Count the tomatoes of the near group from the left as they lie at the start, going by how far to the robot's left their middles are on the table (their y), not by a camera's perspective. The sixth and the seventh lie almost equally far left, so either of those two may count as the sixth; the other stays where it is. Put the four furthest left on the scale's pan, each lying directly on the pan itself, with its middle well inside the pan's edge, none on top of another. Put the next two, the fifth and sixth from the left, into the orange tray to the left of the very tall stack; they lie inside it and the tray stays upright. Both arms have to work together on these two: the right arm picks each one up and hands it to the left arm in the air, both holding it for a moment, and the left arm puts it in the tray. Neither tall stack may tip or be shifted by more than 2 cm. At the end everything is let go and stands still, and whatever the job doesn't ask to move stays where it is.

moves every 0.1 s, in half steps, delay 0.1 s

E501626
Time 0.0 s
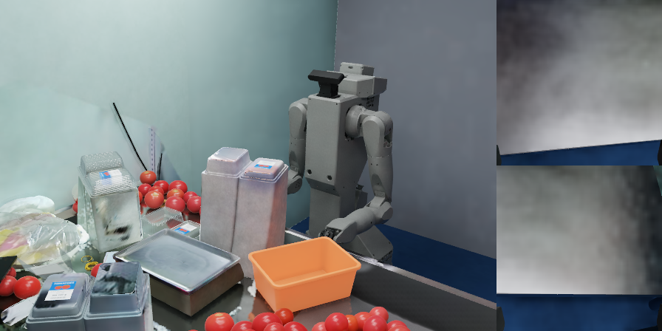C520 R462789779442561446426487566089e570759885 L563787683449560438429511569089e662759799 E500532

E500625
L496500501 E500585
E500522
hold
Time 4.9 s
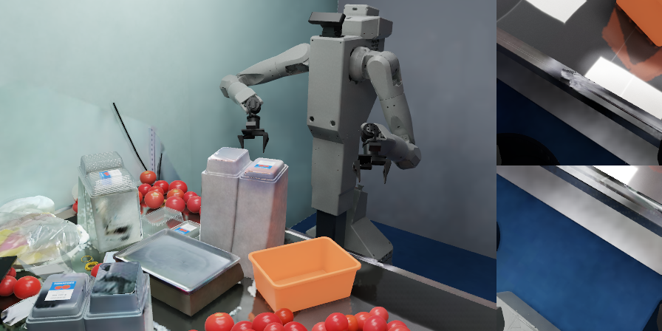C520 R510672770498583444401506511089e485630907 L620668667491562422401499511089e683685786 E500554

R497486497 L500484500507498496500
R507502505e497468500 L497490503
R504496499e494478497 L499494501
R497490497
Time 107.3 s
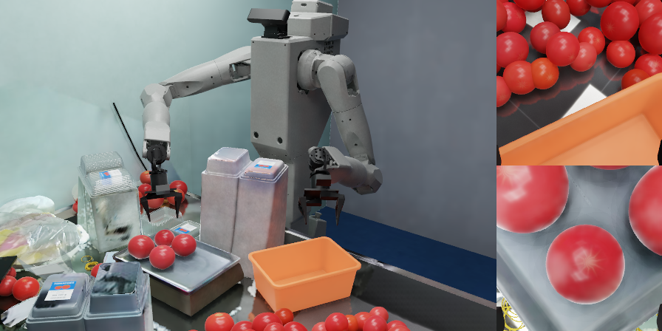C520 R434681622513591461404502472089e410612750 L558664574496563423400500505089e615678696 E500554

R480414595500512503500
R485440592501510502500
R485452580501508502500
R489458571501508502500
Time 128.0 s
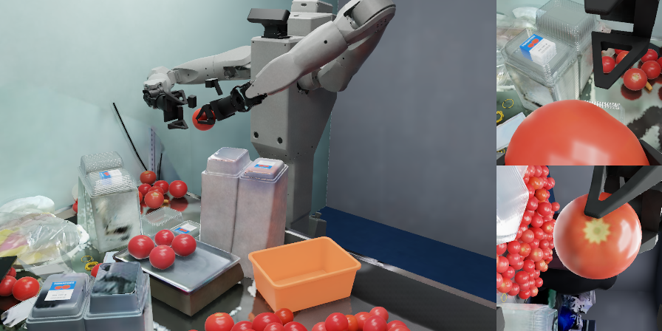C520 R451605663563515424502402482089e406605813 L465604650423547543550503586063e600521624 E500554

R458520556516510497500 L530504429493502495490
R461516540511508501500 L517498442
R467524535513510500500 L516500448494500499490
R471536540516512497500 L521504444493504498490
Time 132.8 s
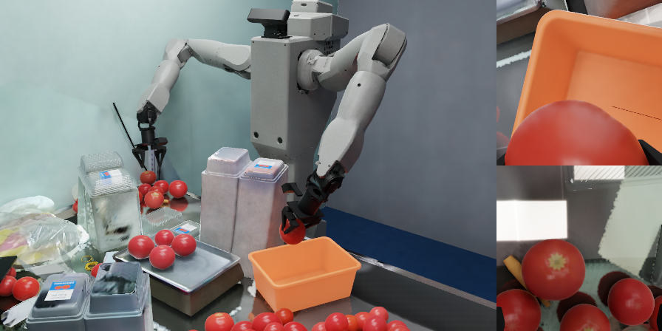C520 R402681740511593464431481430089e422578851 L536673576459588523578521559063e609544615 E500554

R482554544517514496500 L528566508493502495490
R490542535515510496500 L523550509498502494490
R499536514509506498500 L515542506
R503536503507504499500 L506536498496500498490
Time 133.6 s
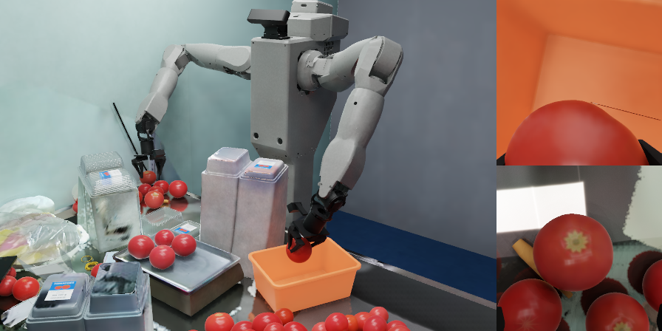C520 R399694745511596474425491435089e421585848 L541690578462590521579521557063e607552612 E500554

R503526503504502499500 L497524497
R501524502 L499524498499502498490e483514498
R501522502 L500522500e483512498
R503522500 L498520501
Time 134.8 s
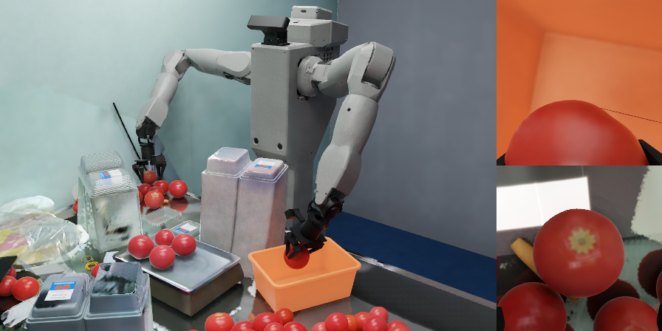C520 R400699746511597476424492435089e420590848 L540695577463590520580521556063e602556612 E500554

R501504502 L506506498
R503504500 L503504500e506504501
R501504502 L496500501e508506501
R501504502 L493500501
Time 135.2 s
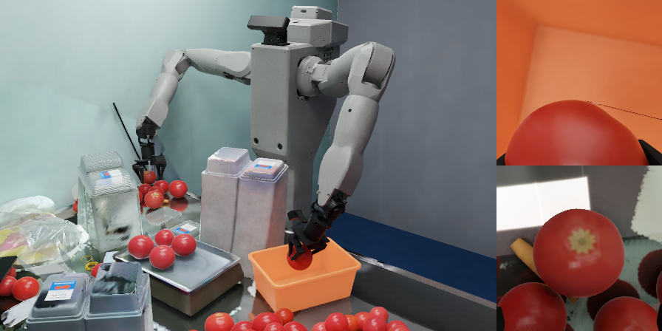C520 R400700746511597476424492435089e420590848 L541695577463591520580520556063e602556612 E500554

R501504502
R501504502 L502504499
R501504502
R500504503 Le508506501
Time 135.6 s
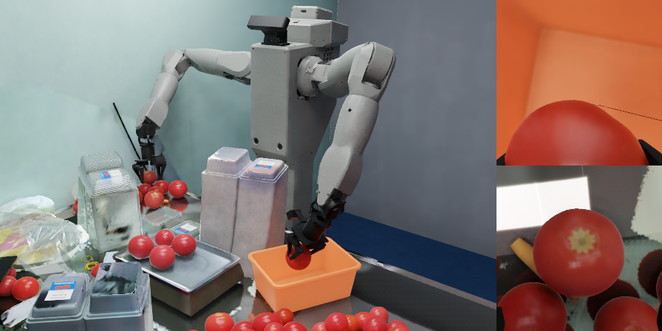C520 R400700746511597476424492435089e420590848 L541695577463591520580521556063e602556612 E500554

R498504501 L496500501e510506500
R500504500 L496500501e511506501
hold
L506506498
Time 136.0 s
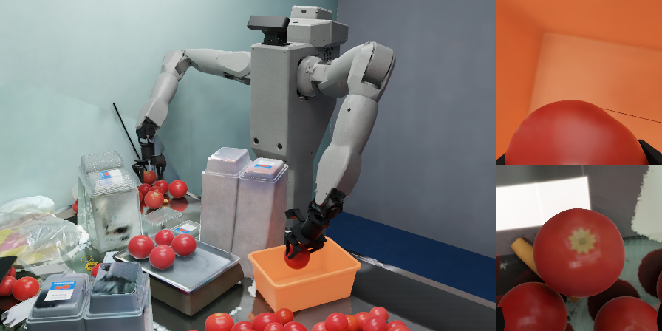C520 R400700746511597476424492435089e420590848 L540695577463590520580521556063e602556612 E500554

L506506498
R501504502 L503504500e506504501
L496500501e507506499
L494500499
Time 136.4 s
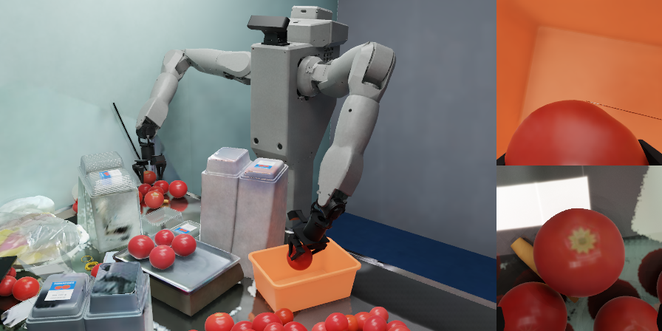C520 R400700746511597476424492435089e420590848 L542696577463591520580520556063e602556612 E500554

hold
hold
hold
hold
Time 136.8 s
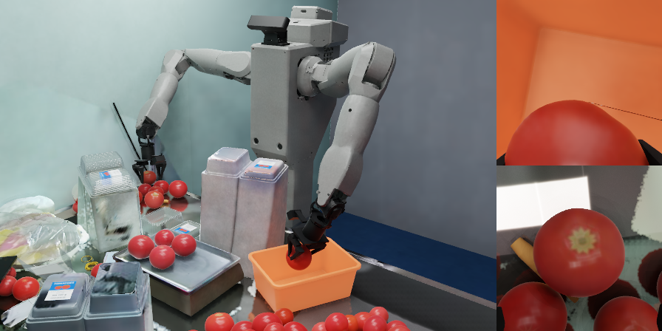C520 R400700746511597476424492435089e420590848 L542695577463591520580520556063e602556612 E500554

L496502501
L496502501
Le508506501
Le511508501
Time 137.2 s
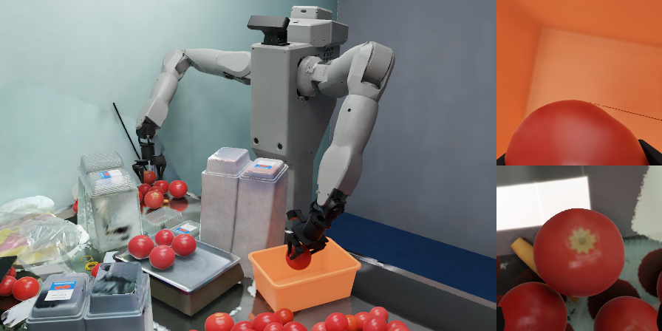C520 R400700746511597476424492435089e420590848 L541695577463591520580521556063e602555612 E500554

L503504500e513508500
L503504500e513508500
R504530492 L495528504497498500490
R504532492 L497534503499500498490
R507552484 L495554509499500498490
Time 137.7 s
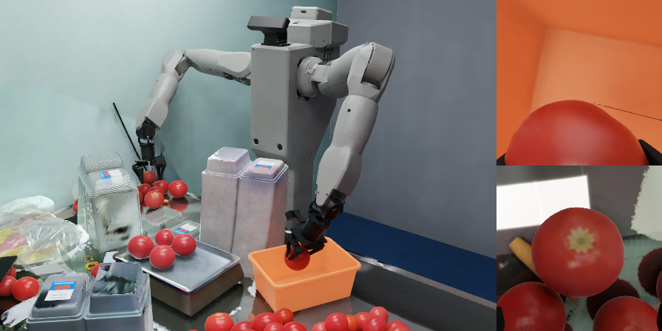C520 R399700746510597476424492436089e420591848 L540695577462590519580522556063e602556612 E500554

R505540491 L496546508502502499490
R507542489 L492546506
R507552489 L495552507
R507540489 L493542501
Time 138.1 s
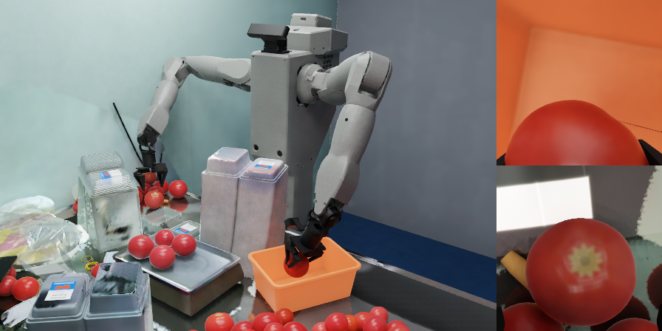C520 R401708744511597477424493435089e420600847 L540704578463591520580521556063e600563612 E500554

R505544488 L494548502
R507544486 L494550502
R505544488 L494550502
R507540489 L497546503
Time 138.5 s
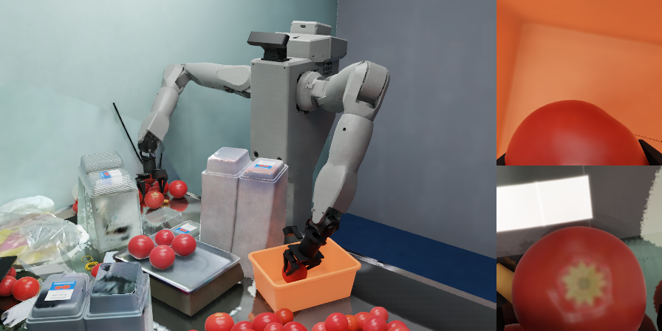C520 R401714743510597477424493436089e420607846 L539710578463591520580521556063e599569612 E500554

R505530491 L497538503
R502522493 L497532503
R502518493 L497528503
R503516495 L497524503
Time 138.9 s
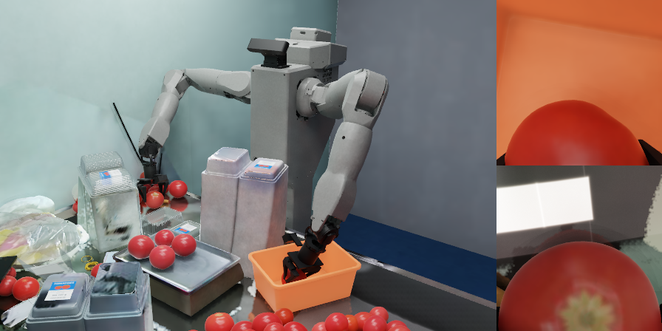C520 R402720742511597477424493435089e419614846 L539716578463591519580521556063e599576612 E500554

R502510496 L497516503
R503506497502500499490 L498516501
R500502497502500499490 L500518500
R499502496500500500481 L500518500
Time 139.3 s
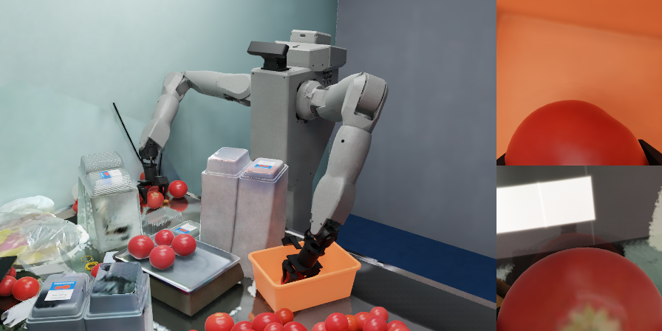C520 R402721741511597478424494435082e419616846 L538719579463591519580521556063e599578612 E500554

R503504497497500500481 L502514499500500500528
R503502500500502500481 L502508499500500500528
R500500500500502500481 L503506500500500500520
R502502499500500500490 L504506502
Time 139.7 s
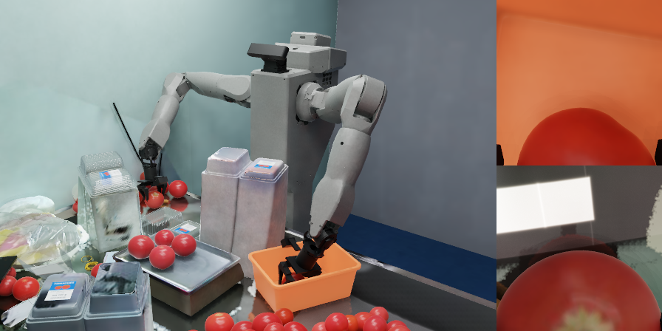C520 R402721741511597477424493435070e419617846 L537720578462591519580521556086e599580612 E500554

R500502500499500498490 L506506501
R500502500499500498490 L506506501
L506506501
L506506501
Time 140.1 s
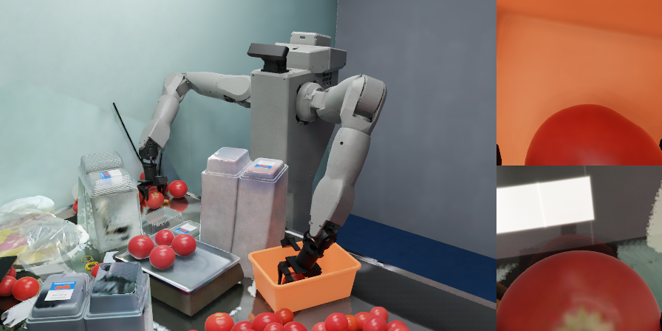C520 R402721741511597477424493436070e419617846 L537720578462591519580522556089e598580612 E500554

L503504500
L503504500
L501504502
L501504502
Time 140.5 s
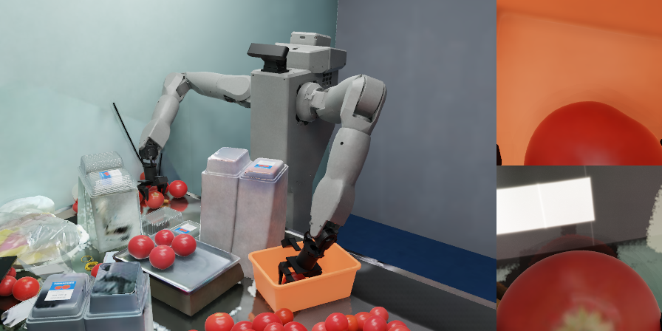C520 R403721741511597477424494436070e419617846 L538720578462591519580521556089e599579612 E500554

L501504502
L503504500
L503504500
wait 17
R500494500 L509474495
R500484500 L518446490
R497476500 L517426483
R499480496 L504450486
R499462496 L507436489e545472520
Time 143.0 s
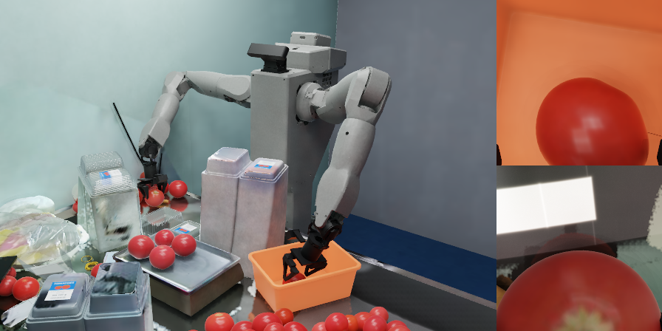C520 R402719741511597478423494436070e420615847 L541711576463591519580521556089e603573615 E500554

R502444496 L515416496e558460530
R501412494494496502490 L513386494503498503500
R492398494489494506490 L503368485502496506500
R505394478481486505490 L493364498506496508500e563448544
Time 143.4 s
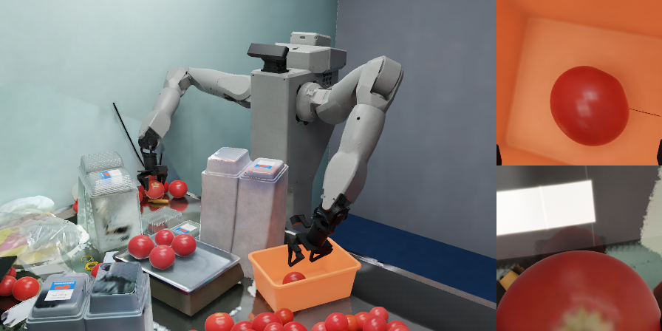C520 R403707741512596476424493435070e422610850 L545696576463591521580520557089e612566620 E500554

R517394460477482506490 L489364509508494509500e567456546
R530404439471478506490 L484366516510492512500e568460548
R538410427468476506490 L488368523512492511500e564462549
R540420420468476506490 L482368528512492511500e559464550
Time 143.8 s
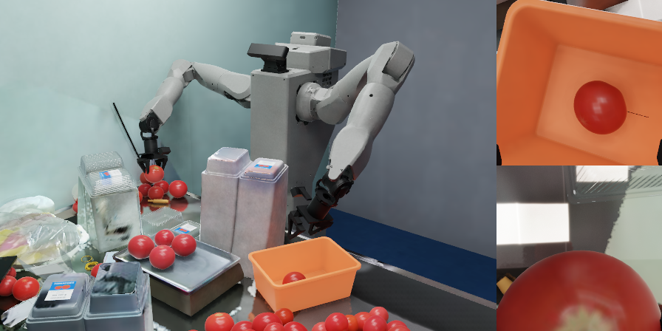C520 R406687733512592462433479428070e425603854 L543674578459588525577519560089e621556627 E500554

R542424419468476506490 L477368532513492513500e554468549
R540428417467476507490 L471374537513492513500
R545430419468476506490 L469384541512492511500
R546432423468476506490 L463396546512492511500
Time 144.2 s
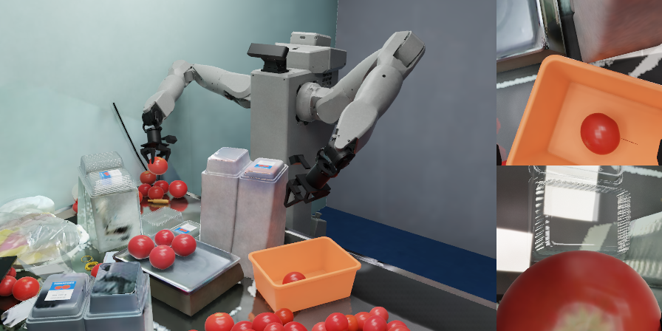C520 R414673718516583446446462425070e424605852 L539650585451581531572518566089e630550635 E500554

R544430425465476505490 L461404550513492510500e538492531
R544432427467476507490 L454410554513492510500e535498526
R544432427467476507490 L445410559513492513500
R547432428467474507490 L446422563513492510500
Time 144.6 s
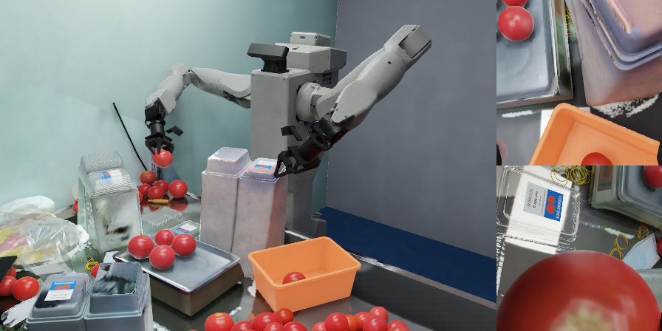C520 R421660705523570433460444428070e421609849 L530631595443575535567517572089e635547642 E500554

R549432428467474504490 L444428567513494510500
R549432428465476505490 L437430568513494510500e512500511
R549430428465476505490 L437434568513494510500e512506505
R549430431467476507490 L434436568513492510500
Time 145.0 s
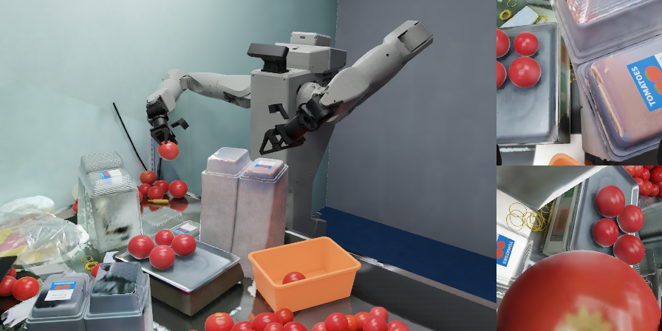C520 R430647692533556424474428436070e416615842 L518616608437567539562513577089e637544645 E500554

R551428429465474505490 L435446569515492508500
R546434436470478504490 L443458563512494505500
R539442444474482503490e477556441 L448466556509496505500e494504492
R537446451476484502490e481556443 L451474548508496504500e494510489
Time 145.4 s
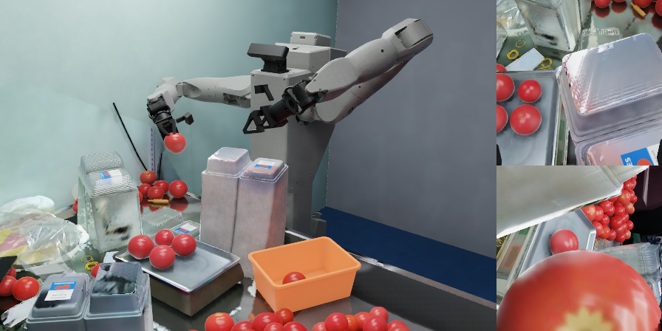C520 R439635680543542420487416448070e411622832 L506605620431559541557510582089e637543646 E500554

R526468465483490498490e488542461 L470486530507498505500
R530482464487488497490 L472496529507498502500
R535470461483486501490 L460492536507496502500
R538440448474484503490 L447480552509496505500
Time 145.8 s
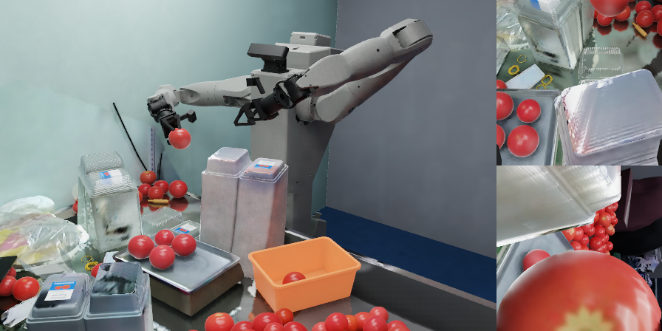C520 R444630674549535420492411455070e409629824 L499600627427555542554508584089e635543645 E500554

R529452463482490500490 L468492534
R529458466484490500490 L469498531506498501500
R531454462483490501490 L457496536506496501500
R534444454478488502490 L450490546507498502500e472502485
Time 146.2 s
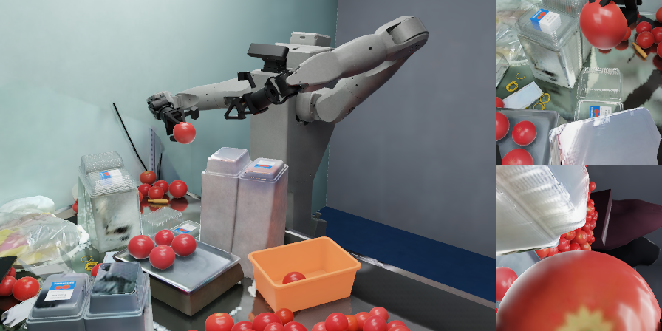C520 R450622666555527421497406465070e406635814 L491596634425551542552507585089e632541644 E500554

R534456466483488501490 L465498536e480506485
R527464473487492500490 L472508526506498501500
R519468476489494499490 L474516516506496501500
R515468474489494499490 L474512522
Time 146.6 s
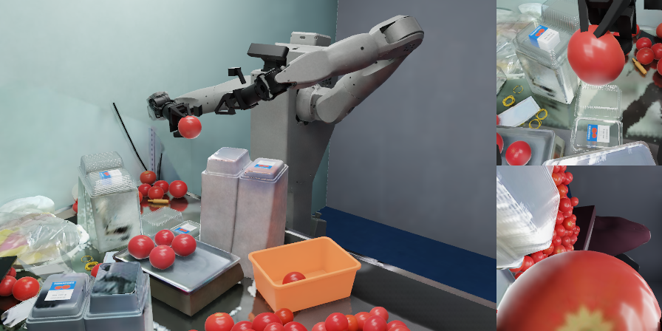C520 R455616661560522423500404473070e405639804 L484594640424549542551506586089e628540643 E500554

R519472479490494500490 L478508521
R517474483492496499490 L479506515503500500500
R513478487494496499490e501518473 L485506513
R508482488494498499490e502518475 L486508511
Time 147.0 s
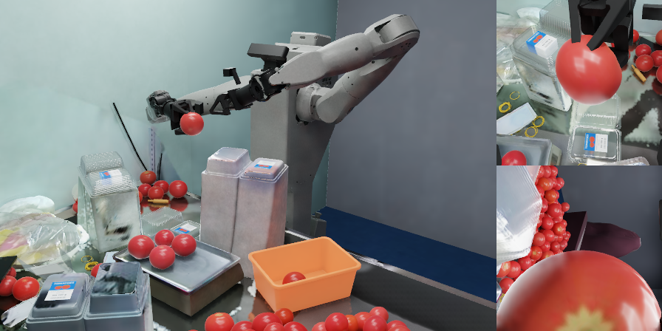C520 R458611657562519424502403477070e404641798 L479595643423547543550504586089e624539641 E500554

R510484487493498498490 L488506510
R511488488493498498490 L486506511
R508486488493496498490 L486506511501498502500
R506488492 L491506508
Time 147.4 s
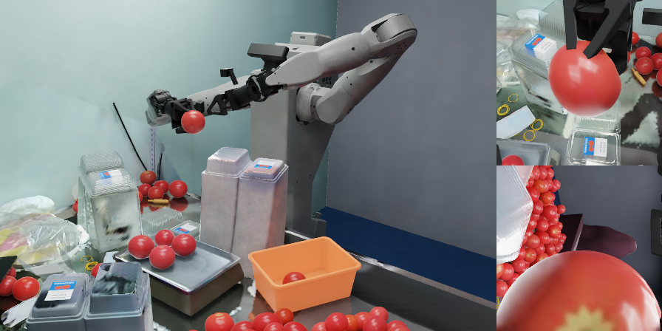C520 R459609655563517424502402480070e404643794 L477595645423547543550504587089e622539641 E500554

R503490495 L498506507
R503492497 L500504503
R502492499 L500504503
R502492499
R502494499
R502494499
R502494499
hold
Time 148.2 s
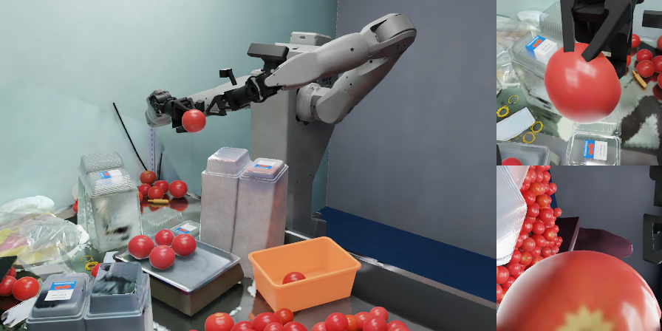C520 R460608654564516425502402481070e404643793 L476596646422546543550503587089e621539641 E500554

hold
hold
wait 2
L477514513
L453528528
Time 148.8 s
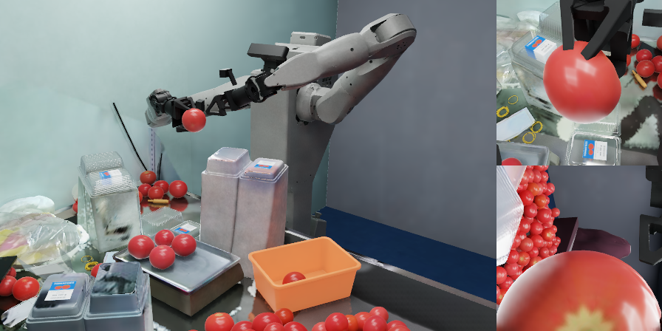C520 R460607654564515425502402482070e404643792 L476596646422546542549504587089e620538641 E500554

L442540537
L450544534
L458538524
L466530518e458508483
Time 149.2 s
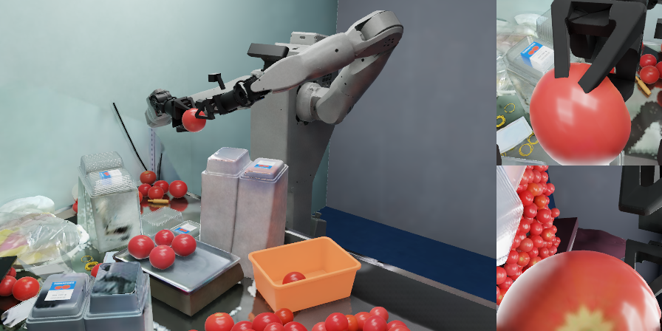C520 R460607654564515425502402482070e404643792 L466601652422546542550504587089e610536639 E500554

L473524514e467510485
L479520509
L483520504
L487512503
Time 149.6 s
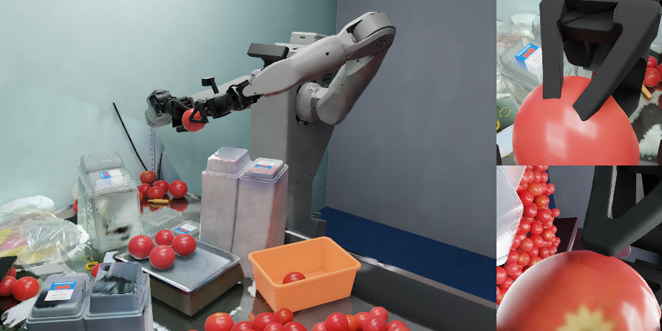C520 R460607654564515425502402482070e404643792 L461605655422546543550503587089e604537637 E500554

L489508506
L488508505
L488510505
L487512506
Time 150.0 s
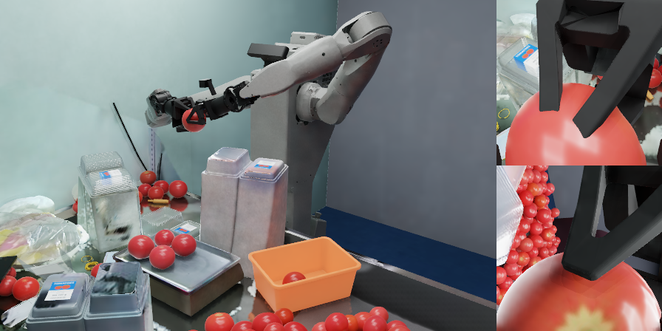C520 R460607654564515425502402482070e404643792 L459606656422546543550503587089e601537636 E500554

L488510505
L493506501500500500490
L497504500499500498490
L499502498500500500481
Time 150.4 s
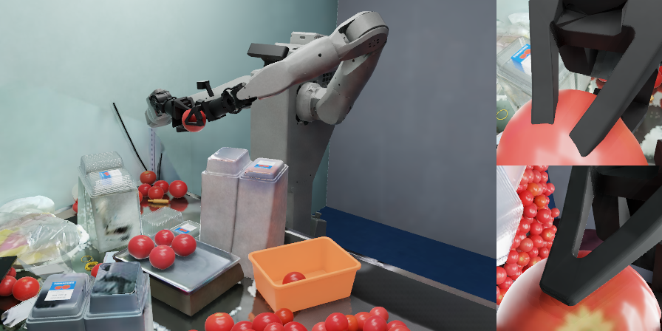C520 R460607654564515425502402482070e404643792 L457608658423546543550503587082e598537636 E500554

L499500498500500500481e502508496
L500500497500500500481
L500502500500500500481
R500504500 L500502500500500500481
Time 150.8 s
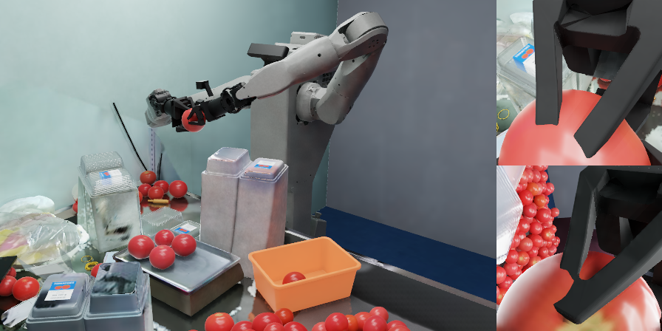C520 R460607654564515425502402482070e404643792 L456607657422547542549503587064e598537636 E500554

L500502500500502500490
R500504500 L500502500500502500490
L500502500500500500490
hold
